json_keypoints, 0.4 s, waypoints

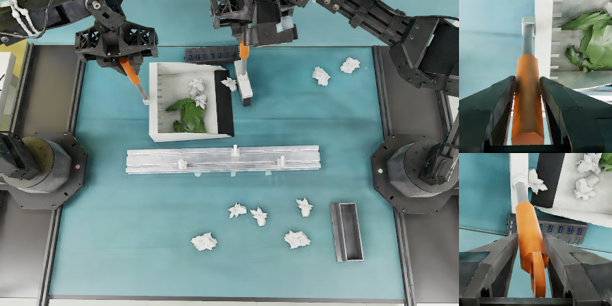R 241 -37 245, -1 10 -99, -24 97 10, 19. L 191 216 200, -1 1 -100, 8 -100 -1, 18. Camera -167 -14 786, 27 1 -96, 1 -100 -1
{"right": {"points": [242.7, -48.9, 364.7, 246.0, -55.5, 243.4, 236.7, -18.0, 247.3]}, "left": {"points": [192.5, 215.3, 320.4, 193.1, 197.1, 200.3, 189.9, 235.4, 200.6]}}

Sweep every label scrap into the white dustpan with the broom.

{"right": {"points": [217.1, -0.3, 364.2, 215.2, 18.2, 245.2, 211.5, 37.3, 249.9]}, "left": {"points": [192.5, 215.4, 320.2, 192.2, 206.4, 200.1, 190.5, 226.3, 200.3]}}
